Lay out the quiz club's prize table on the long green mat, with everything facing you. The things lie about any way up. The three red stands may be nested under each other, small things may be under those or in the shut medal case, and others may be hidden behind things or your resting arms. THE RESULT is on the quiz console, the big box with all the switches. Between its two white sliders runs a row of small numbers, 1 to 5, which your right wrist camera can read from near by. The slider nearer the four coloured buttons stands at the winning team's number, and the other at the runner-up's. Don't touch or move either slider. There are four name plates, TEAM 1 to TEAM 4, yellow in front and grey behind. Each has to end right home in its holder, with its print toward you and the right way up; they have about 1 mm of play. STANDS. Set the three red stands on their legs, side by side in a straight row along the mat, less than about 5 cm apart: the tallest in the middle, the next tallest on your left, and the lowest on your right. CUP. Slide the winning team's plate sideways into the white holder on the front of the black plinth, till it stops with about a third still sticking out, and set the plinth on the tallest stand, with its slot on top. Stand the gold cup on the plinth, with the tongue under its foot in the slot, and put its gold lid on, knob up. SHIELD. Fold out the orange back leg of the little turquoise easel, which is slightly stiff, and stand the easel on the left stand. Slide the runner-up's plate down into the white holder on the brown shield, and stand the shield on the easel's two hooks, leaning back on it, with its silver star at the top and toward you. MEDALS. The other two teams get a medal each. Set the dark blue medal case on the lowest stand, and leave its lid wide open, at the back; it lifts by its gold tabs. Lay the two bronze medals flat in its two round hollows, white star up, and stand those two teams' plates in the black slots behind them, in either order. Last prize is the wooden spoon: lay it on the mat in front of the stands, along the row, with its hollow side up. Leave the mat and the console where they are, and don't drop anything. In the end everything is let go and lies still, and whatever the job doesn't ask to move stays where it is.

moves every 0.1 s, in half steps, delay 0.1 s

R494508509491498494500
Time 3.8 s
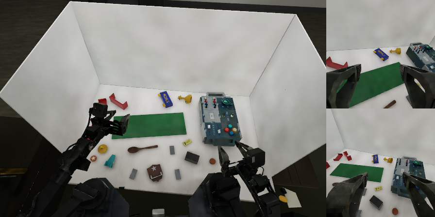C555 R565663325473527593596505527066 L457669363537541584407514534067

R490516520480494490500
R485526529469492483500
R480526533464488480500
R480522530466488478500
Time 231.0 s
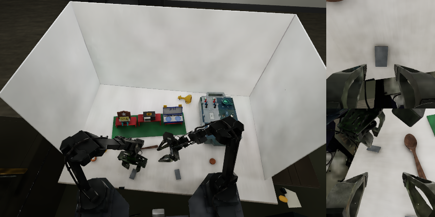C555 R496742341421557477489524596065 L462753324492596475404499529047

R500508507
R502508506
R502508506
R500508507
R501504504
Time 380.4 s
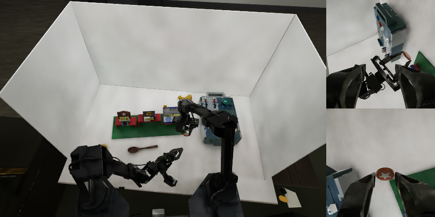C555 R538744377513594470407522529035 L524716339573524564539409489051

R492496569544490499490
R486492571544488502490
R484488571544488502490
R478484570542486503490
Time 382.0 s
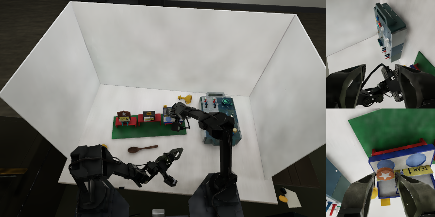C555 R527746409507593535402500520035 L524716339573524564539409489051

R495516496503496500490
R499512496
R499506496
R501506494
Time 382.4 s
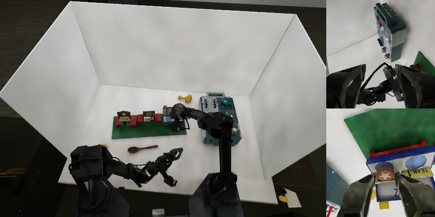C555 R527748409506593536402499519035 L524716339573524564539409489051

R500506493
R500506493
R501502494
hold
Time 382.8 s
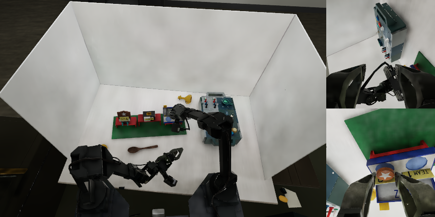C555 R527749409506593536402499518035 L524716339573524564539409489051

hold
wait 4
R500504500
R500508500
R501510502
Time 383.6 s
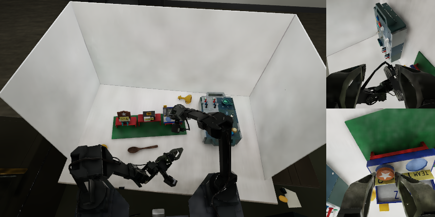C555 R527749408506593536402499518035 L524716339573524564539409489051

R503514500
R503510500
R503508500
R503506500
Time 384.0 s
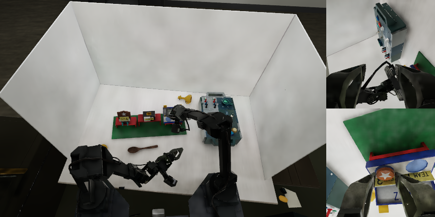C555 R527750409506593537402499517035 L524716339573524564539409489051

R503504500
R504504499
R503506498
R502504499
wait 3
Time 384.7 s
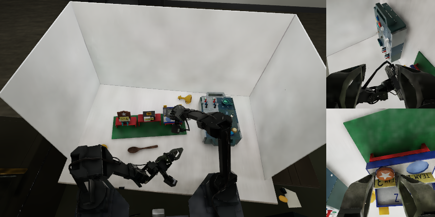C555 R527751408506593536402499518035 L524716339573524564539409489051

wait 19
R502500499500500500514
R500500500500500500509
R500500500500500500507
hold
hold
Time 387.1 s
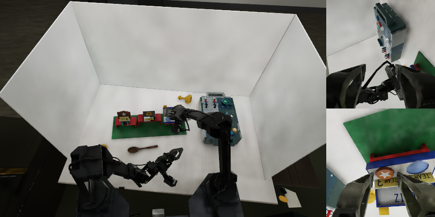C555 R527751408506593536402499518043 L524716339573524564539409489051

hold
R499492498
R498486494
R497476490
R496464488
R494444479
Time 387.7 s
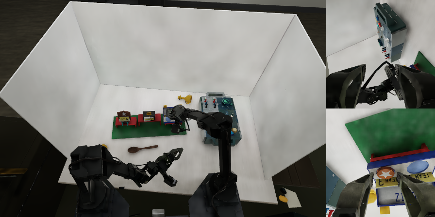C555 R527749408506593536402500519043 L524716339573524564539409489051

R493432475
R493448480
R495472486
R500490493
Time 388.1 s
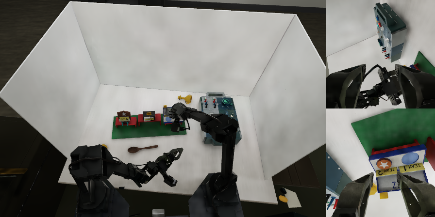C555 R526741405506593536402499519043 L524716339573524564539409489051

R501492494
R499492496
R499492496
R498494497
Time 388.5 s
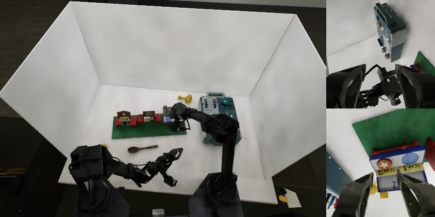C555 R526741405506593536402499519043 L524716339573524564539409489051

R498496497
hold
hold
hold
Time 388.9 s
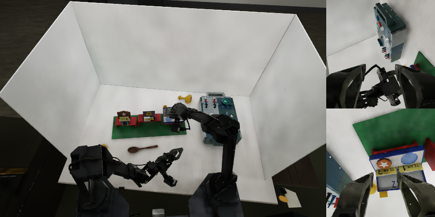C555 R526740404506593536402499518043 L524716339573524564539409489051

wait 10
R529492508498500501490 L496500521490494497500
R558486513498500501490 L489500541482488493500
R559486515498504501494 L490496543485488494500
R571486514498506501500 L485490552484486492500
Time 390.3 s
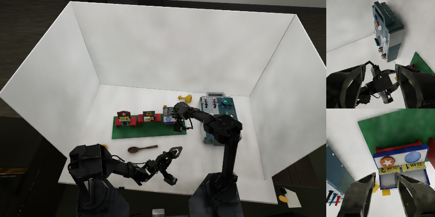C555 R530739405505593536401499516034 L523717342571527565538408497051

R573486510 L483492551481484492500
R579482508 L480490556480482490500
R584482501497514510500 L471488568476478488500
R578480490497522515500 L464486575472476486500
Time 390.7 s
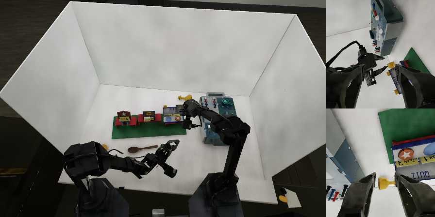C555 R542736406505594535402499517034 L520717350566532568534407512051

R548488491497518512500 L472488559480482490500
R509498486495520516500 L470486556481482489500
R476506475491524522500 L465486560477478487500
R478504481492520516500 L472484552483482488500
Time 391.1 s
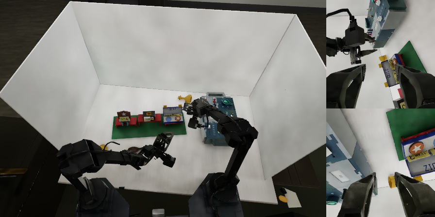C555 R549733404500594533405490529034 L514716360561539570525408529051

R467506480492522516500 L464486555481480489500
R452510474490526520500 L458484557479478486500
R459508476492520516500 L465482550484480489500
R455510474489522516500 L456482551484478489500
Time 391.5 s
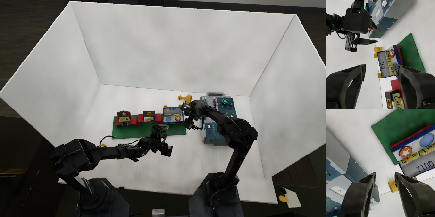C555 R543734401494595529411482542034 L507715368555544571514411544051

R450510471488526517500 L452480552480476487500
R455512474488520514500 L457480548485480487500
R452514471487520515500 L451482548483478488500
R445516464485526517500 L445482547482476486500
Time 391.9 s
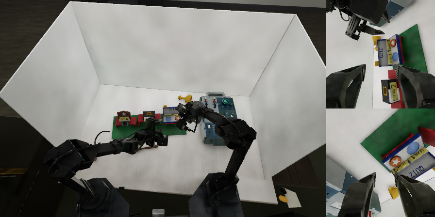C555 R534734397489596526419476554034 L500713375549549572503416555051

R453516468487522513500 L453480544486480488500
R449516466484522512500 L447478543486478488500
R444518463481526515500 L440476543483476488500
R453518468484520512500 L449478539487480490500
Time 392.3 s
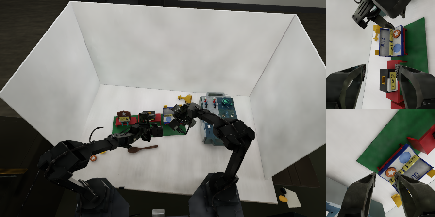C555 R526735391483596521430473566034 L491711381544554572489423563051

R446518463481522512500 L441478538487478490500
R444520460480526513500 L437476536486474488500
R452520464482522509500 L444478533487478490500
R446516463482522509500 L438476530487476487500
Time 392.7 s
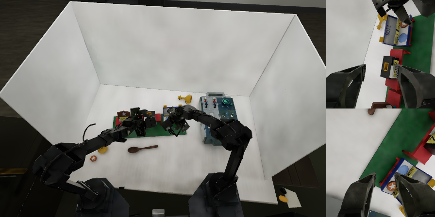C555 R516736385478596515442475577034 L481709386537558572475431568051

R443518455479526511500 L432474530485474487500
R450516465482520509500 L441476528489476489500
R448518462482520509500 L434476526489474489500
R442520457479526509500 L430474521487474487500
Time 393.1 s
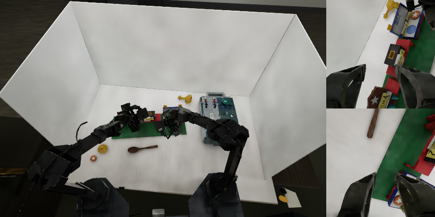C555 R507737378474596509453480586034 L470707390532562571460440570051

R448516462480522507500 L436474519490476490500
R444518460480520507500 L435476517490476490500
R438518459479524506500 L434476513488476491500
R440518465481524505500 L434476513490476490500
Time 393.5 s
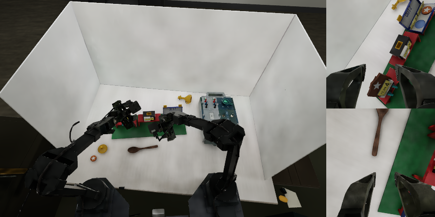C555 R499739370470596502466488593034 L460704391526567570447449568051

R434524467484518505500 L433474508490476490500
R430532468484516505500 L435474507490476490500
R428534472486516505500 L434472506490474490500
R429542479490512503500 L433474501490474490500
